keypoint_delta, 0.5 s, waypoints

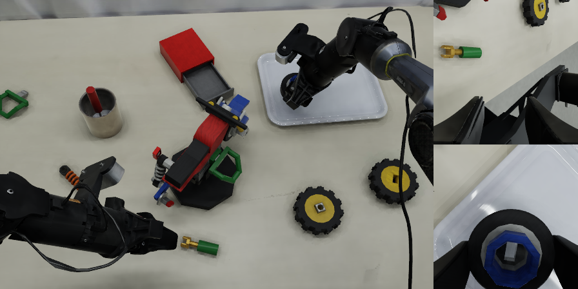R 193 679 502, -22 94 26, 59 -8 81, 65. L -61 578 155, 72 70 3, 69 -71 -14, 37. Camera 737, 3 88 47, 100 -4 0

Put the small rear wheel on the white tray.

R501527503518496515469509452 L500500500503497500497503501
